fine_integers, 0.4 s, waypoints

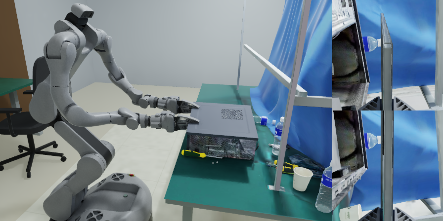R 612 -63 198, 100 -4 4, -5 -11 99, 12. L 605 106 218, 96 -29 1, -4 -12 99, 11. Base. Camera 655 -1268 703, -15 93 -34, 99 16 0
61244,-6290,19840,12739,10949,12871,1238,60452,10621,21768,14006,9112,10886,1120,0,0,0

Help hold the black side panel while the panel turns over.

61196,-8202,17239,14845,9194,14930,853,60380,7390,24070,16352,7634,12657,700,-13,1,4
